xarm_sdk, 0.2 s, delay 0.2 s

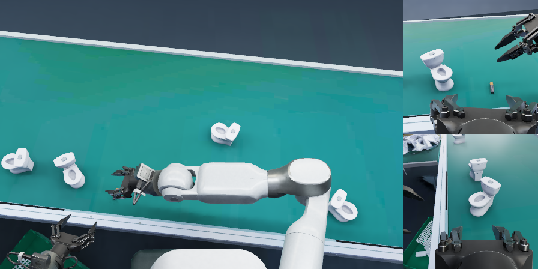R 411 251 138, 19 74 -64, 97 -25 -1, 58. L 294 330 130, 78 -21 -59, -25 -97 0, 89. Camera 62 -19 1262, 42 -3 -91, -2 -100 2
right.set_servo_cartesian([410.7, 250.8, 138.5, -179.1, -49.8, 74.6])
right.set_gripper_position(553)
left.set_servo_cartesian([294.4, 329.8, 129.6, 179.8, -53.9, -14.6])
left.set_gripper_position(850)

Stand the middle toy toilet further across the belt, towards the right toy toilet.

right.set_servo_cartesian([490.3, 160.6, 150.5, -184.0, -48.9, 76.9])
right.set_gripper_position(555)
